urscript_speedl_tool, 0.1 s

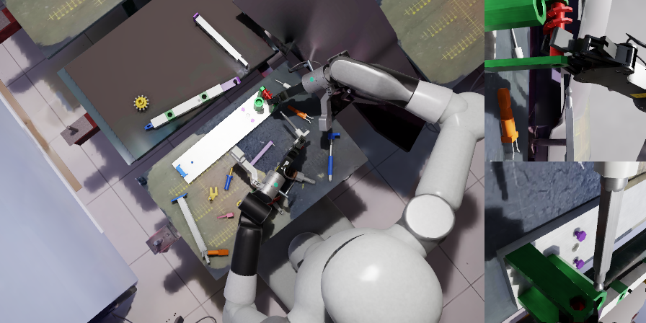R 96 1240 291, -69 70 -19, -56 -68 -47, 14. L 179 1227 163, 55 23 80, 18 -97 16, 14. Camera 1302, 0 100 8, 100 0 0

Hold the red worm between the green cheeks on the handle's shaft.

speedl(in_tool([0.000, 0.000, 0.000, 0.00, 0.00, 0.00]), a=5) # right
rq_move(255) # right
speedl(in_tool([0.020, -0.015, 0.014, 0.00, 0.00, 0.00]), a=5) # left
rq_move(255) # left
